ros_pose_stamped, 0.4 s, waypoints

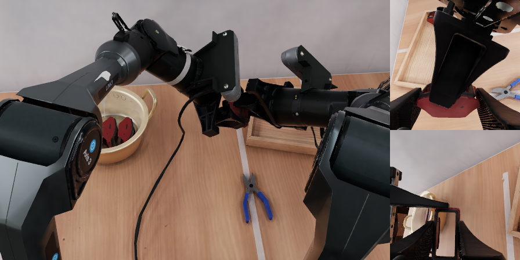R 365 -138 136, 55 67 -51, 8 -65 -76, 29. L 361 -121 133, 7 -68 -73, -99 5 -15, 62. Camera -133 -22 713, 61 -3 -79, -5 -100 0
right_pose: {position: {x: 0.3647, y: -0.1377, z: 0.1358}, orientation: {x: -0.864, y: 0.084, z: -0.277, w: 0.413}}
right_gripper: {position: 0.0288}
left_pose: {position: {x: 0.3608, y: -0.1206, z: 0.1325}, orientation: {x: 0.620, y: -0.693, z: 0.298, w: 0.216}}
left_gripper: {position: 0.0621}

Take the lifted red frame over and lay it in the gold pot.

right_pose: {position: {x: 0.3647, y: -0.1377, z: 0.1358}, orientation: {x: -0.864, y: 0.084, z: -0.276, w: 0.413}}
right_gripper: {position: 0.0456}
left_pose: {position: {x: 0.3597, y: -0.1206, z: 0.1324}, orientation: {x: 0.619, y: -0.694, z: 0.297, w: 0.216}}
left_gripper: {position: 0.0547}
